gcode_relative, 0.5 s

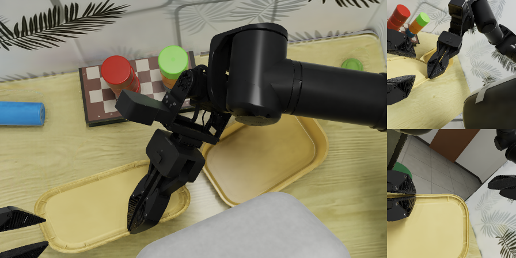R 184 115 227, -68 60 -42, 70 36 -62, 3. L 192 241 326, 11 -86 -50, -93 9 -36, 30. Camera 147 24 1119, 20 -3 -98, -16 -99 0

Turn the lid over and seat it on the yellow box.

T1 G91 G1 X2.6 Y-44.1 Z73.8 A5.6 B19.3 C5.0 S0.0
T2 G91 G1 X0.0 Y0.0 Z0.0 A0.0 B0.0 C0.0 S29.8
